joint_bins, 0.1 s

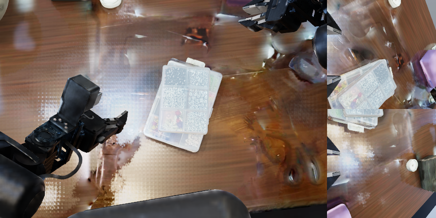R joints -21 -38 15 -102 7 45 69, 519 -251 141, 34 55 -76, 89 -46 7, 26. L joints -1 25 -17 -147 27 89 -7, 357 79 136, 50 -49 -71, -70 -72 0, 62. Camera 145 -23 867, 26 -1 -97, -14 -99 -2

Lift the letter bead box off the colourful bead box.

125 129 131 131 129 125 129 28 122 130 129 135 176 128 170 130
